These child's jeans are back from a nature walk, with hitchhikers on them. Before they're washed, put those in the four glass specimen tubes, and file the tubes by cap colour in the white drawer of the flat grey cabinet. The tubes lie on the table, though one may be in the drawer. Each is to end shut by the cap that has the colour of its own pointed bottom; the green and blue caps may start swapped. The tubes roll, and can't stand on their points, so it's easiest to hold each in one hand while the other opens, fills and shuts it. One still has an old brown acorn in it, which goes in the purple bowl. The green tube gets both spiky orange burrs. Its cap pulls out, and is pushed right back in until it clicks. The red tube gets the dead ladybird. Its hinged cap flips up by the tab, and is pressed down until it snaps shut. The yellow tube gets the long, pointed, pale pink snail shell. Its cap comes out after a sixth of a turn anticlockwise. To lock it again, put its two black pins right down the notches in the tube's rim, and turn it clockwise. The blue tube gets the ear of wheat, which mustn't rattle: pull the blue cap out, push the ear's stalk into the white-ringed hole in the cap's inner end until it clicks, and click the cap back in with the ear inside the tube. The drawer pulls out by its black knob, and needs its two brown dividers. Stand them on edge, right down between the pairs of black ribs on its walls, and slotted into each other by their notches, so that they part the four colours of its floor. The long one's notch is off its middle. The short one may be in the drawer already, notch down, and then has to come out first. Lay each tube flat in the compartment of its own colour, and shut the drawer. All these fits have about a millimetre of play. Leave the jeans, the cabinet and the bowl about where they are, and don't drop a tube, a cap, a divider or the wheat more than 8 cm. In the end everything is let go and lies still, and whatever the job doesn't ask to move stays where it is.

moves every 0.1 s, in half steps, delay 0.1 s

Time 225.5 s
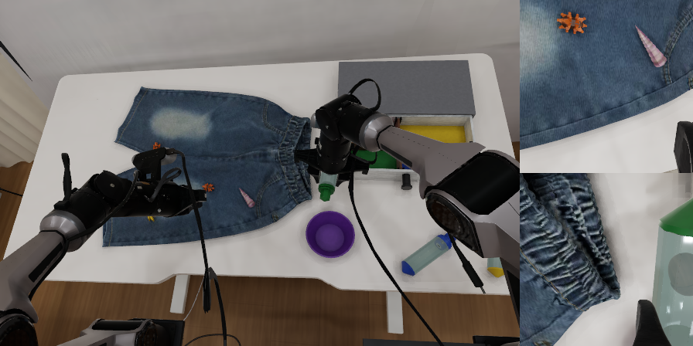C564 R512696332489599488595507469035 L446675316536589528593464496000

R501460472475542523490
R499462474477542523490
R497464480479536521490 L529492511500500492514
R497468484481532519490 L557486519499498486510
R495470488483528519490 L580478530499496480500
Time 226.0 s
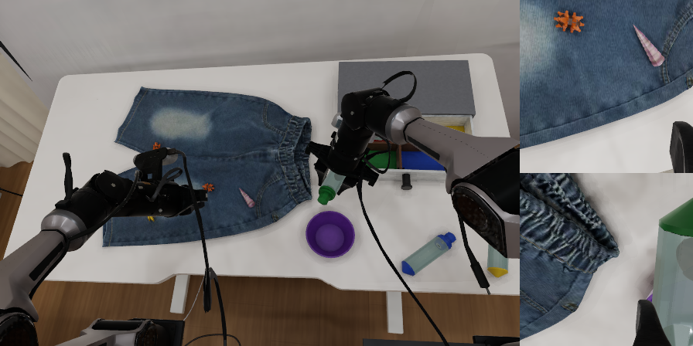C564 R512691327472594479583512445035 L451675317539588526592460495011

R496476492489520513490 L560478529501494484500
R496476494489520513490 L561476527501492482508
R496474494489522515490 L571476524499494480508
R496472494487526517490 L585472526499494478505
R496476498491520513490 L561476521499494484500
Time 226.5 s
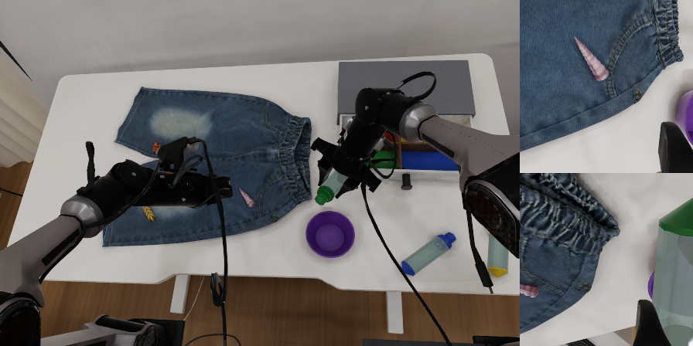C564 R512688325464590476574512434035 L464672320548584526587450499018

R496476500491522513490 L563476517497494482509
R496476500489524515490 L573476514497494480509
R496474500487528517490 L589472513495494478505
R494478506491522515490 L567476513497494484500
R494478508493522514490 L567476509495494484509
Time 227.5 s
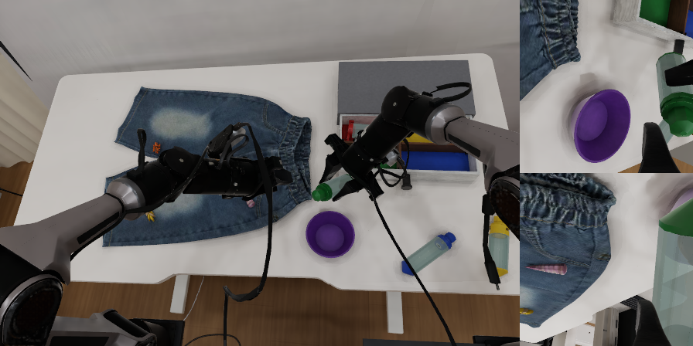C564 R511683322445580476551509414035 L491667322564573522573433512039

R497484512495518510490 L550496505500498492500
R497484514497516510490 L544496506500500492500
R499484514496514508490 L536494506502500494500
R499484512498512508490 L532492504
R499486512498512508490 L528492505502500496500
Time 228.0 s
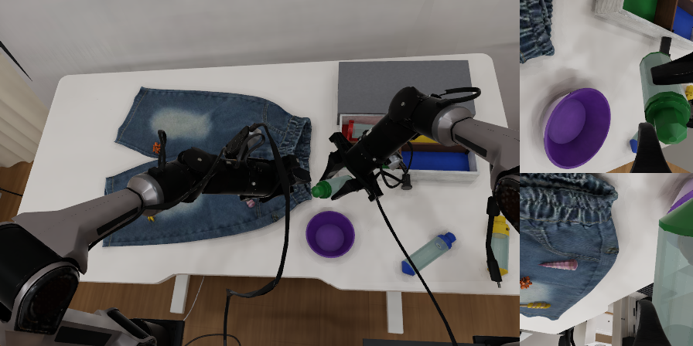C564 R511683323441577477544507411035 L497669322566572521571431514041

R499486510498512506490 L526492505
R499486512498510506490 L524490505502500494500
R501486516495522510490 L518490505
R503486520489534515490 L514488505
R503488518491530515490 L510488503
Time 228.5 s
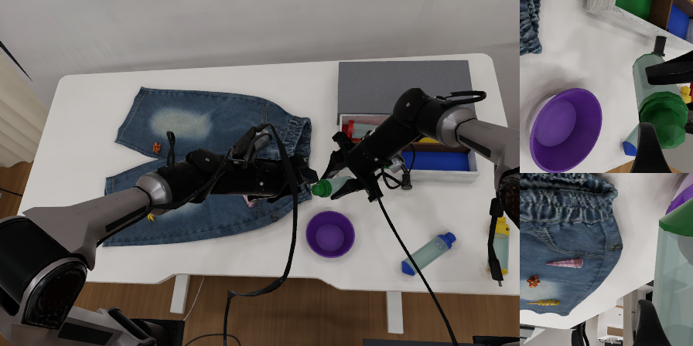C564 R511682323437574479536504407035 L500669322567571521569430515041

R499488516497520510490 L510490503
R497486514500510506490 L510490503
R499486512502506504490 L510490503
R499486512502504504490 L506490504
R499488512 L504494502
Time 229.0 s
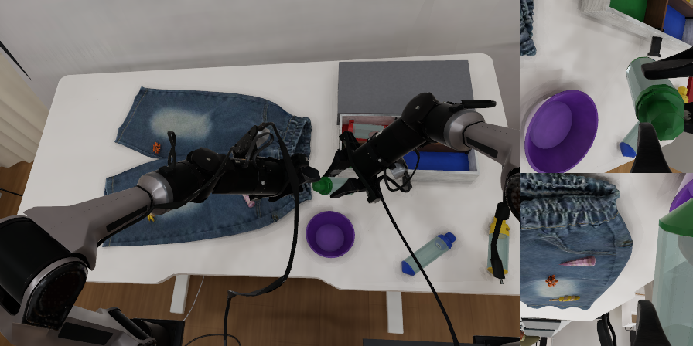C564 R511682324433572482529503404035 L501668322568570521569429514041

R499490510
R498492508
R498494506
R500496504
R500498504
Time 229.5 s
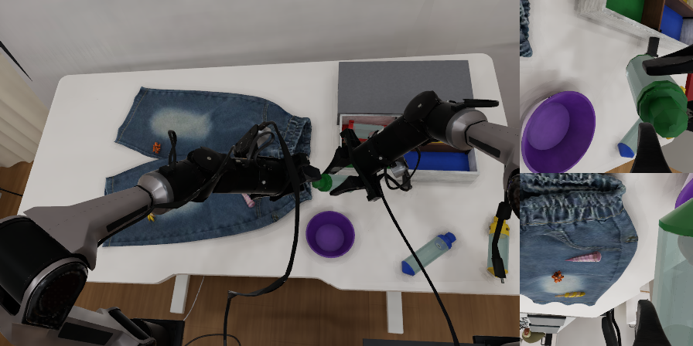C564 R511681325432571484527504404035 L501668322568570521569429514041

hold
hold
hold
hold
L508508502
L514516505
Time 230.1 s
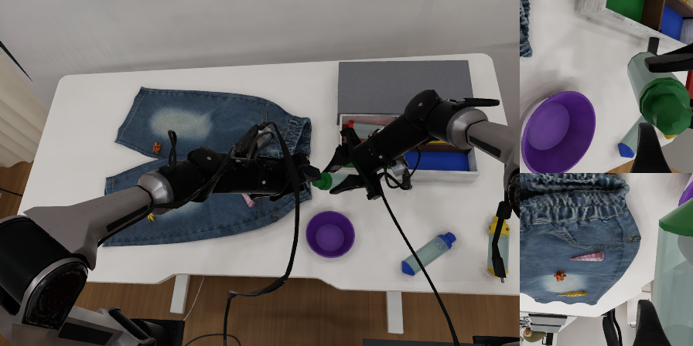C564 R511681325432571484527504404035 L502668322568570521569429513041

L516522505
L514522505
L514518505
L512516505
L512516503
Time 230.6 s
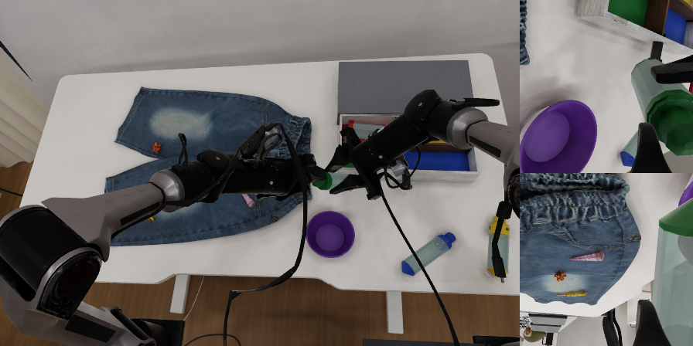C564 R511681325432571484527504404035 L504672324568570522569429513041

L512516503
L510512503
L506508502
L502504500
hold
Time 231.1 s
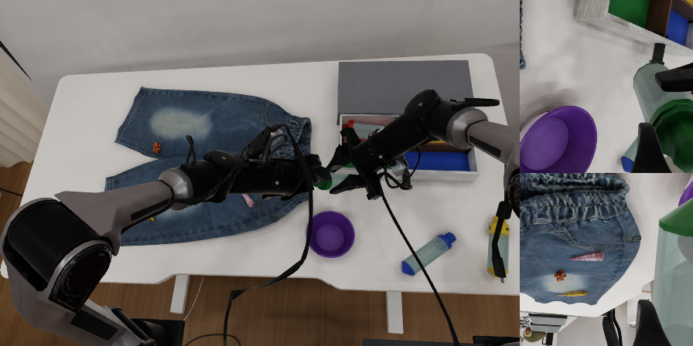C564 R511681325432571484527504404035 L506673324568570522569429513041

L500504498
hold
hold
hold
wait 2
L500502498500500500460
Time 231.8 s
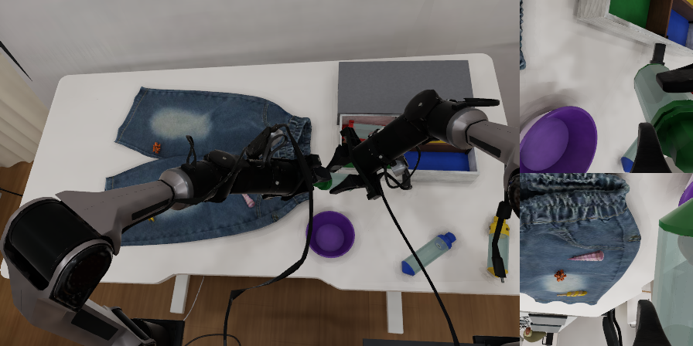C564 R511681325432571484527504404035 L506674324568570522569429513034

L500502498500500500460
L500502498500500500473
L500502498500500500480
L500502498500500500480
L500502498500500500480
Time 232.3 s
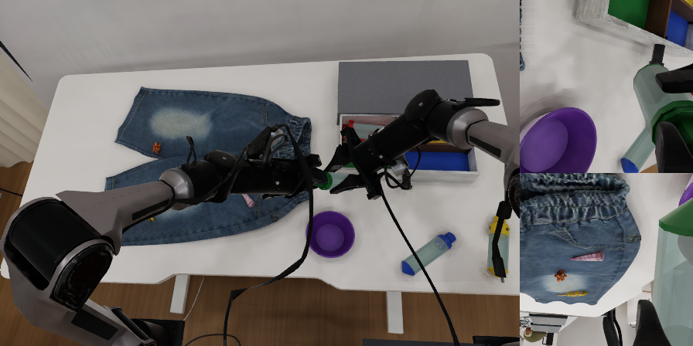C564 R511681325432571484527504404035 L506673324568570523569429513021

hold
hold
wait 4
L488488495
L476478491
L465466490
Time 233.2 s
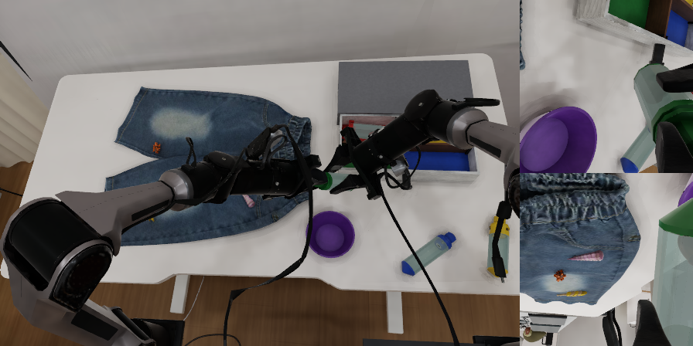C564 R510680324431570482528503404035 L505673323568570522569429514021

R504502504 L459460490
R509506510 L470466494
R508504508 L484480497
L494488498
L498490500
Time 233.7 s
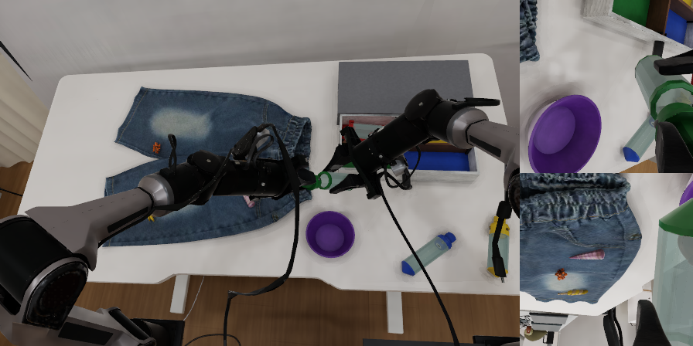C564 R511681325432571484527504404035 L500669322567570523569429514021

L498488500
L498488500
L498490502
L500494502
L500496502
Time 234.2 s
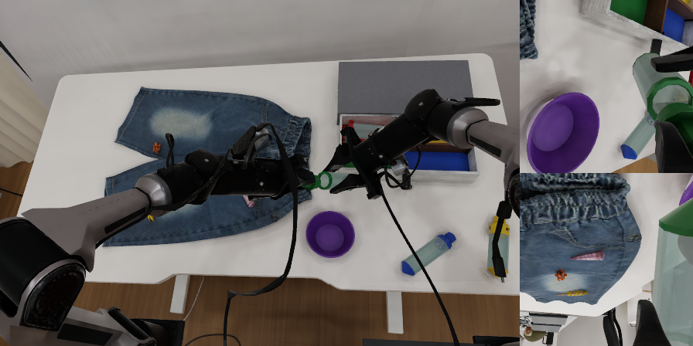C564 R511681325432571484527504404035 L500668322568570522569429514021

hold
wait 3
R501510486501492490490 L477492517500492500490
R505520472501486482490 L452486535500484500490
R504522470503484478490 L442486539500482500490
R506522470505482478490 L436492543500480502490
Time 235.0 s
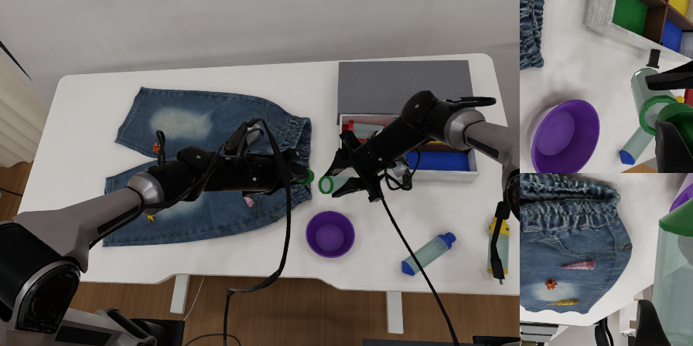C564 R513684322440577480534502406035 L493666328566570528567428519021

R509520472505482478490 L436500545498478502490
R511520475505482476490 L436504547498478500490
R511520477507482476490 L432504548498476500490
R511518481509482476490 L430502546500476500490
R509514487511482479490 L434502543500478500490
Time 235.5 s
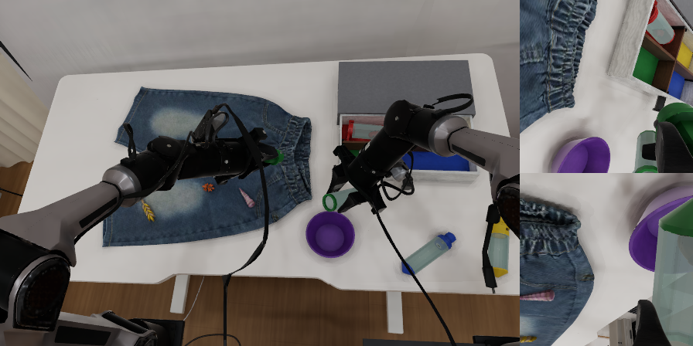C564 R515688316455586475546499411035 L480666337561570537564429529021

R508508494509488485490 L453500528500484500490
R510508497513486481490 L477500515500492500490
R514510495517482475490 L494500504
R518512497520476469490
R518510501524474469490
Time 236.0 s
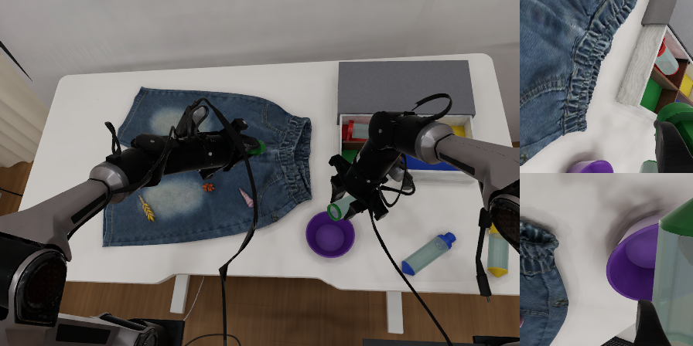C564 R518691313472593477557497418035 L474666340558570541562429533021

R512516507521480477490
R507518512515486485490
R503520510512492491490
R500522506508496494490
R502526504506496494490
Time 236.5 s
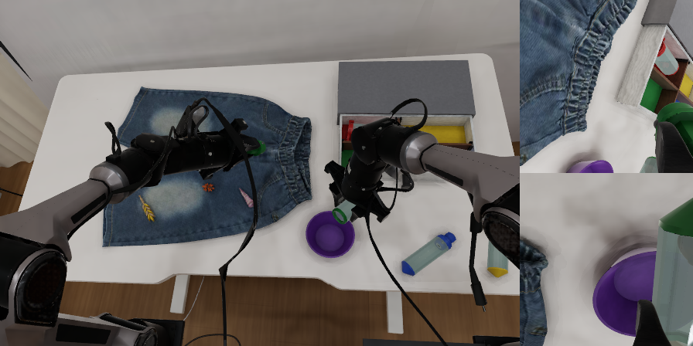C564 R519693314485598485565499424035 L474666340558570541562429533021

R502528502504496494490
R502528500504496494490
R502524498502496494490
R502518498
R502514498
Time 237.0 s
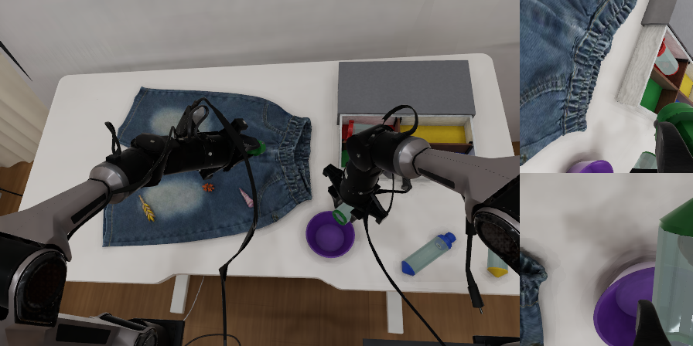C564 R520696315488598487566498425035 L474666340558570541562429533021

R500510500
R500510500
R500508500
R500508500
R498506500
R498504500
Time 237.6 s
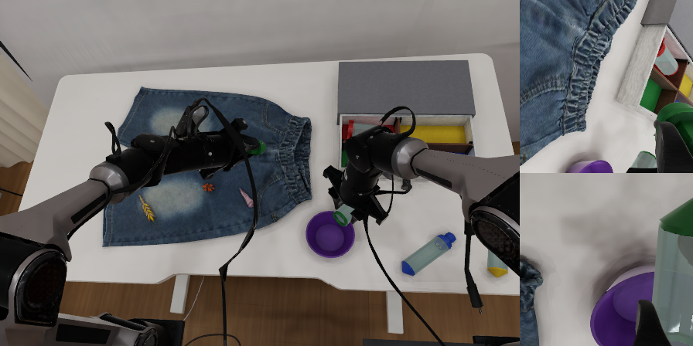C564 R520697315489598486567497425035 L474666340558570541562429534021

hold
hold
hold
R496500502510490491490
R494500504517482483490
R490500507525476475490
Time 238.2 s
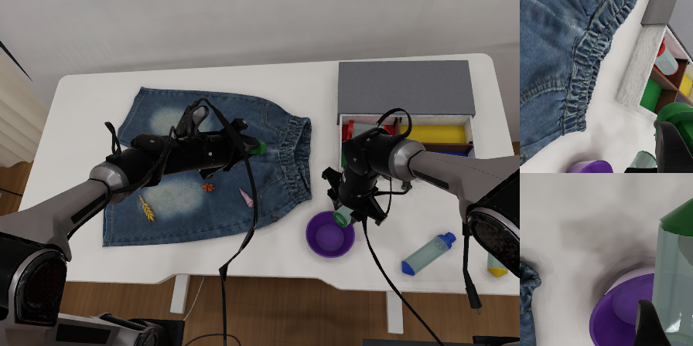C564 R520698314493599489570497428035 L474666340558570541562429534021

R491498511527474473490
R491498511527474473490
R491498511527474473490
R490498509527474473490
R492500506527474471490
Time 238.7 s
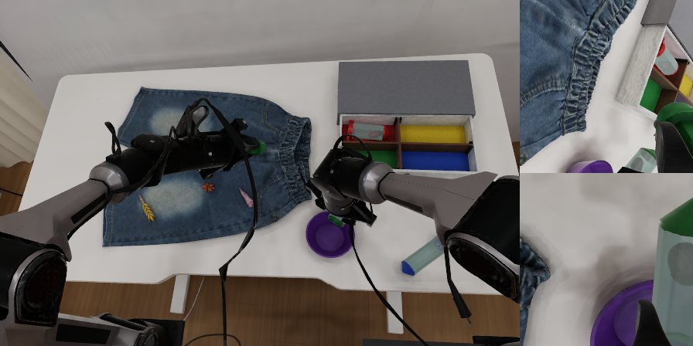C564 R516698316513598511583495445035 L474666340558570541562429534021

R494500504524476469490
R496498502524476469490
R496498502524476469490
R496498502526476469490
R496498502526476469490
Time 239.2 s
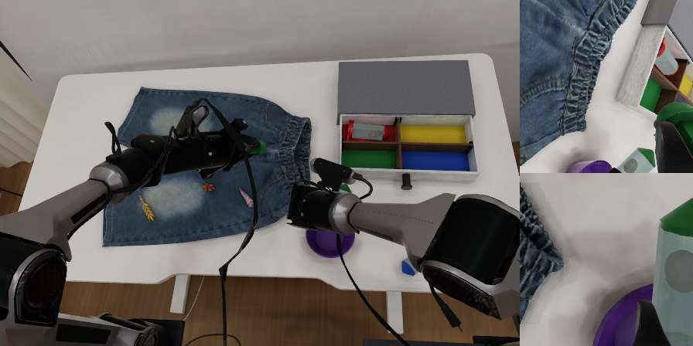C564 R514699316527592530590487459035 L474666340558570541562429534021

R496498502528476468490
R496498502528476468490
R496496502528476468490
R498494502528476466490
R500490500528476466490
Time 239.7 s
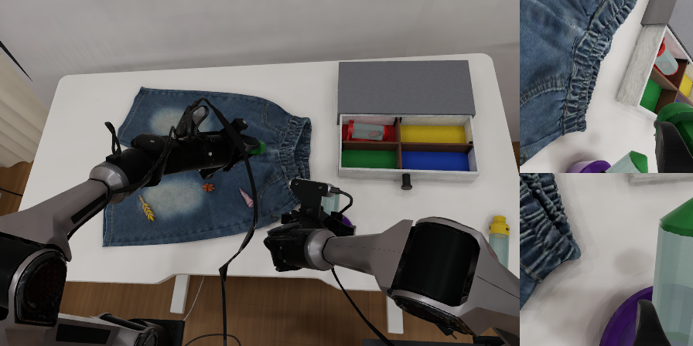C564 R510700315536577553593474475035 L474666340558570541562429534021

R500488500528476466490
R500486500528476466490
R506488502521484475490
R512490501513494485490
R514490503508500492490
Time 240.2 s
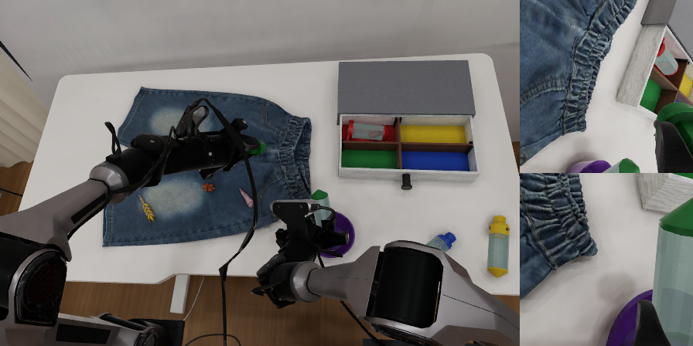C564 R508700314537564567592464484035 L474666340558570541562429534021

R516490503504502494490
R516490503504502494490
R514492503504502494490
R512492503504502494490
R506494502
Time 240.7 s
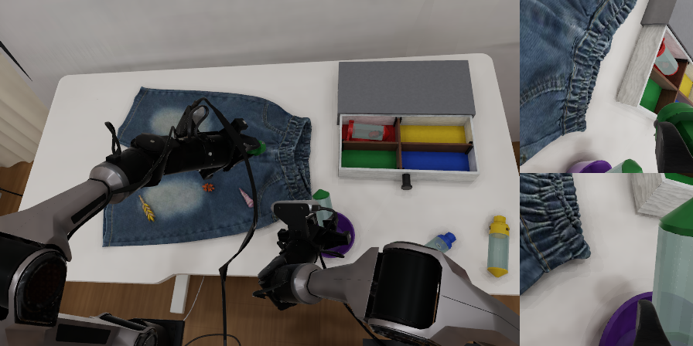C564 R510699315538562568591463483035 L474666340558570541562429533021

R504496502
hold
hold
hold
R504472504500502500490 L509508472490506503490
R508444508 L515516443478512507490
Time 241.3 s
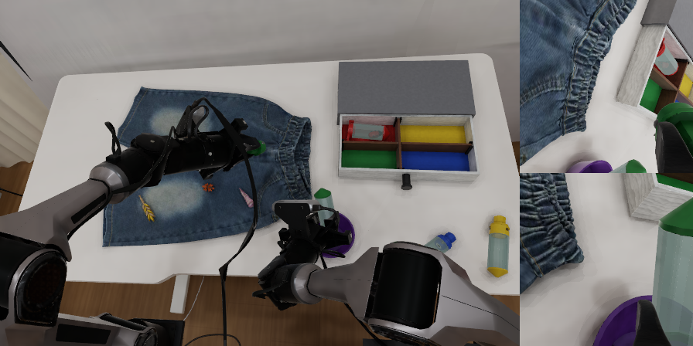C564 R510698315539561568591462482035 L475666340558570541562429534021

R510438507498504500490 L517518435476512507490
R529446523498512502490 L506530426473512513490
R550462539498520502490 L498538420471510518490
R548474540498520502490 L494538432473508517490
R533484524498514502490 L484544431473506521490
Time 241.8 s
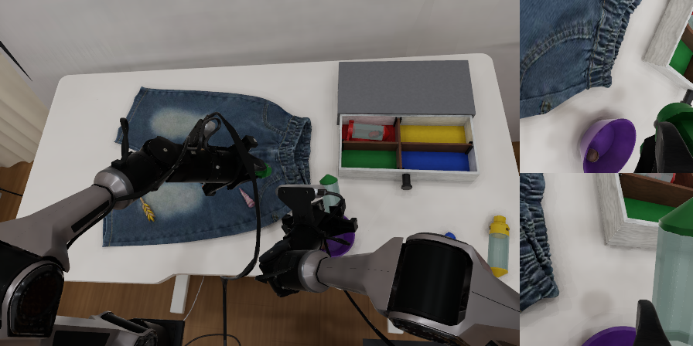C564 R516688321545561565589462475035 L477672326553582523571443540021

R514492507498508502490 L476548429473506527490
R502496500 L477542439477504523490
R500496498 L467546442477502527490
R498496498 L461552440480500531490
R498496500 L465544450481500527490
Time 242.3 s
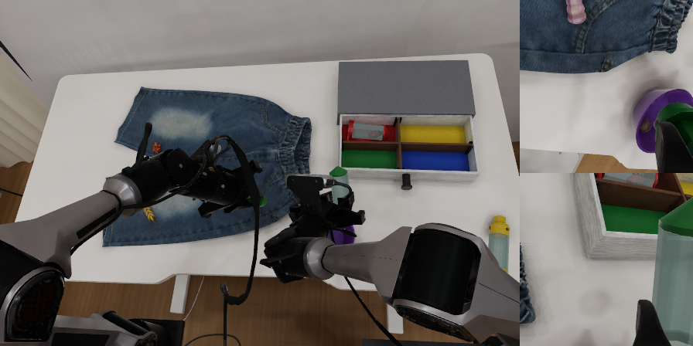C564 R518688321546561564588461474035 L472680315538592510580462545021

R498496500 L457550448484500531490
R496496500 L451554448484500535490
R496496500 L455550452486500531490
L452556454488500533490
L447560453490502535490
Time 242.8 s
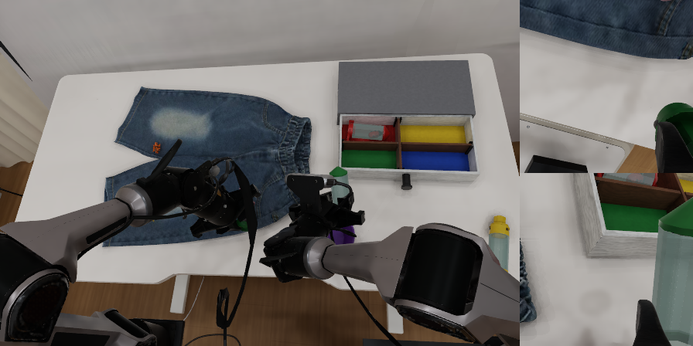C564 R517688321546562564589462473035 L465688306520598501587482547021

L450558457490502533490
L458562466493502528490
L469560478497502520490
L475558481499502514490
L479548485501502510490
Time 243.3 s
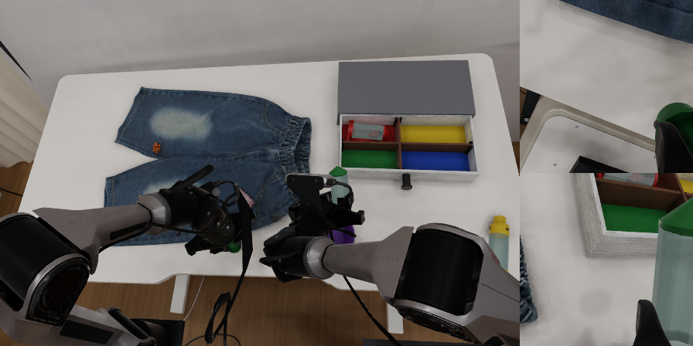C564 R517688321546562564589462473035 L459699300505600497589497545021

L485540491500502508490
L490536495
L492532496
L494528496
L494526494
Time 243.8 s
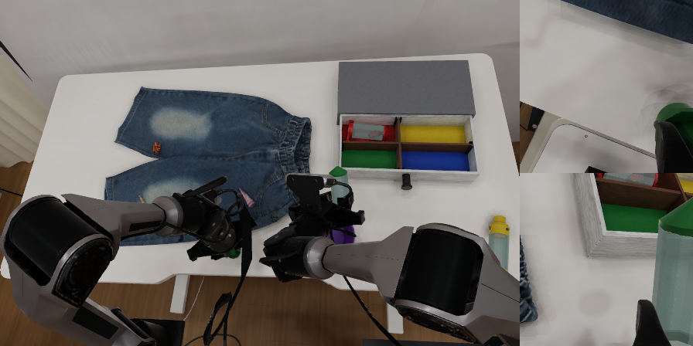C564 R517688321546562564589462473035 L458705299502600498589499545021

L492526494
L492526492
L492522494
L492516494
L492510494
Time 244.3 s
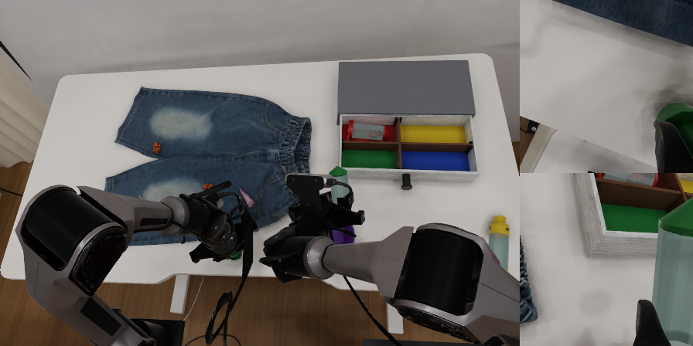C564 R517688321546562564589462473035 L458708299502600498590499545021

L492508494
L492508492
L492508492
L492506494
L496502498
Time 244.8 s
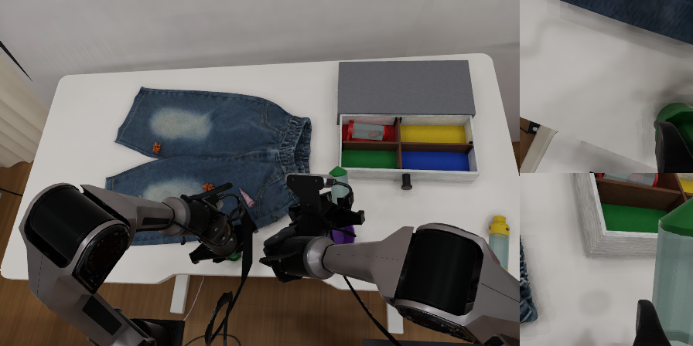C564 R517688321546562564589462473035 L457709299502600497589500545021

L496502498
L496502498
L498502498
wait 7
L498502498498500502520
L498502498498500502520
L498502498498500502516
hold
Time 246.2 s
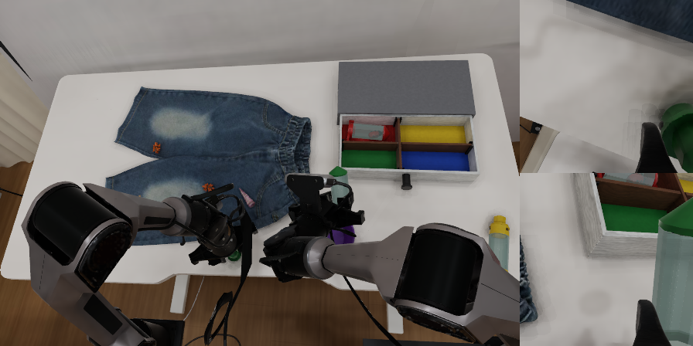C564 R517688321546562564589462473035 L457710298501600497590501544039

hold
hold
L502498504
L502498504
L502498502
L502498502
L502498502
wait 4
R512500495494510502490 L502470508
R524502491490520507490 L503440516502502498500
R531502486486526507490 L501424518
R535506484484528507490 L496446540500506500500
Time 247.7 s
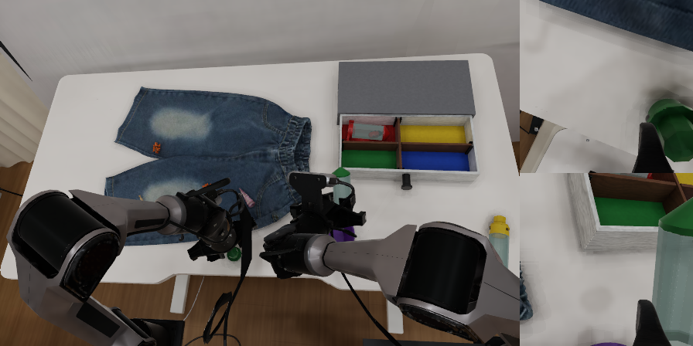C564 R520688320549566558587463468035 L457702301502600499590499544040

R533508482482526509490 L495470560498508502500
R531510480482526509490 L494486578498512500500
R521508485486518507490 L495496556498510500500
R517510483486518507490 L489498555498510500500
R517510481484520507490 L483498561496510502500
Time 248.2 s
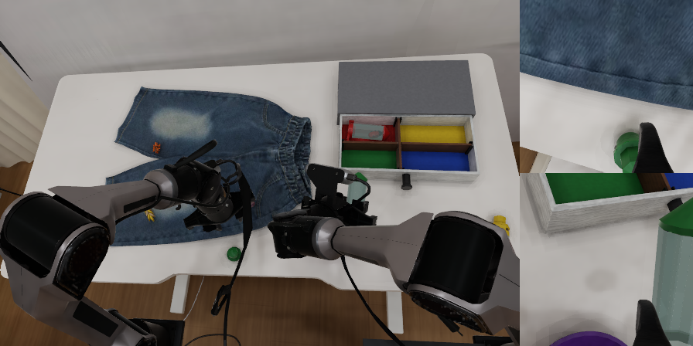C564 R525689316553573542583464458035 L457697314501600500592499539040

R519512479482524509490 L480498575498512502500
R515508483486518507490 L483500557498510500500
R513508481486518509490 L477500553498510500500
R509510480484520509490 L471500558496510500500
R511512475483524511490 L466498570498510500500
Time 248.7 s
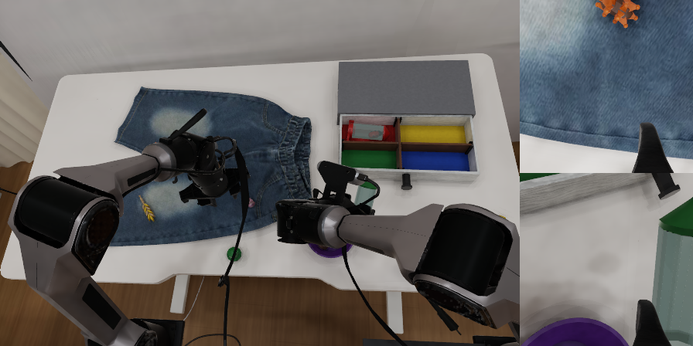C564 R528691312554581525578464449035 L452696330501600500595499532040

R507510482484518509490 L475500553498508500500
R505508480484518509490 L469500550498510500500
R503508478485518511490 L463500554496510500500
R503508476483520513490 L455498564498512500500
R501508480487516511490 L464500548498508500500
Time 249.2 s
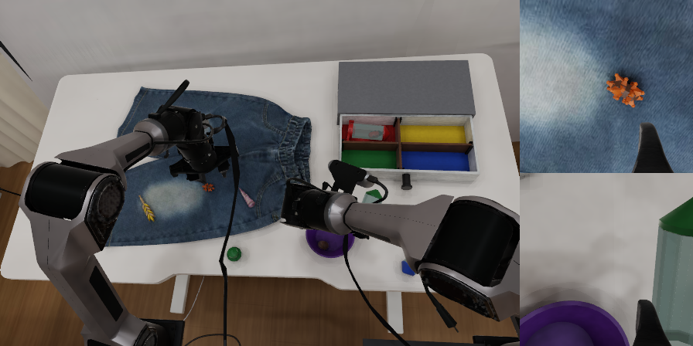C564 R528692307550586509573463443035 L444695344500600500596500527040

R499508482485516511490 L460500544498510500500
R495508480483518513490 L454502546498512500500
R493508476481522515490 L445500557498512500500
R495506482487518511490 L456500542498508500500
R491504482487516513490 L452502539498508500500
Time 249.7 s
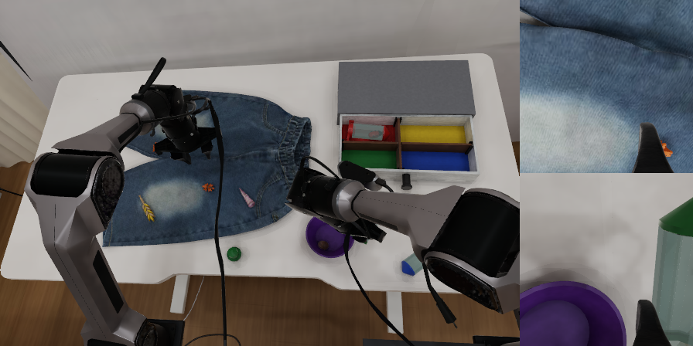C564 R528693303544590494569462438035 L435695354499600501598501522040

R489504481485518515490 L446502539498512500500
R485504479483520517490 L434500545498514500500
R487504485487516513490 L448500533498510498500
R485502487487516513490 L445502529498508498500
R483500487487518515490 L442502531498510498500
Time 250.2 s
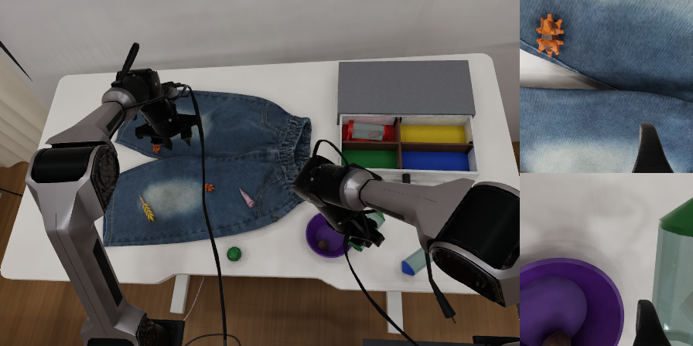C564 R525693300535592482565462434035 L424694362499600500599501516040

R479500483483520519490 L430502536500512500500
R483502487487516515490 L445502525500510500500
R481500489487516515490 L441502521498510500500
R478498491487518517490 L435502521498510500500
R473496489485520521490 L423500524498512500500
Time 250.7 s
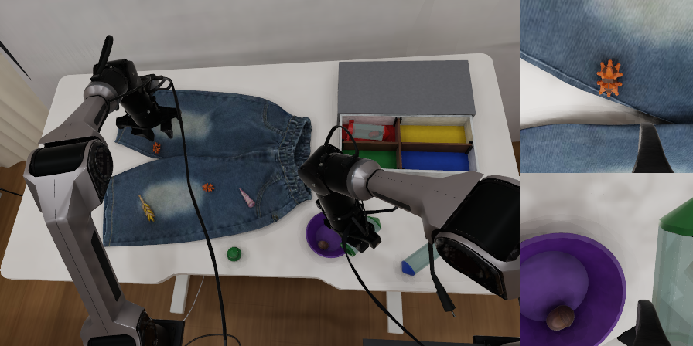C564 R522693298521593469561462430035 L410694369498600501600502509040

R480498491489516517490 L439502515500510498500
R470494494487520521490 L466502506498506498500
R460492496483526527490 L490504501
R450486501482532533490 L506504500
R444484505480534537490 L506504500
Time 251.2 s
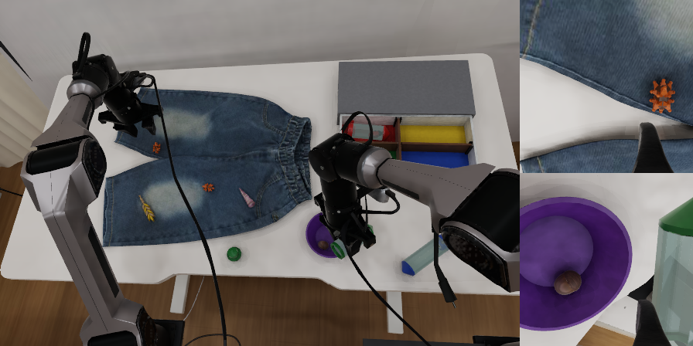C564 R516691296504590457556463426035 L403694370498600500600502507040

R443480513482534537490 L506504500
R441478521484534537490 L506504500
R441476529486536539490 L506504500
R444476535486536539490 L504502500
R446476543488538539490
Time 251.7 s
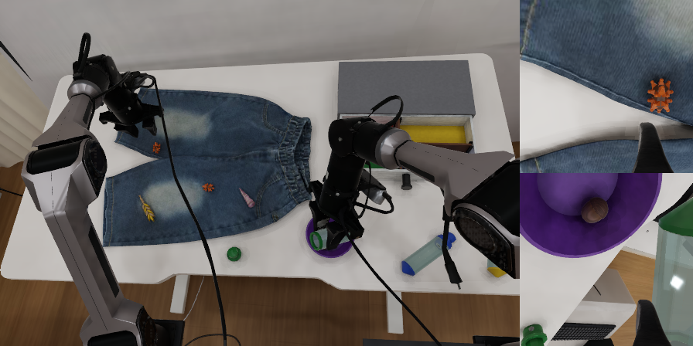C564 R506685299471581450547466418035 L403694370499600500600501506040

R448476549490538537490
R451476557490540537490
R455474564492540536490
R462472572492542536490
R466472580494542536490
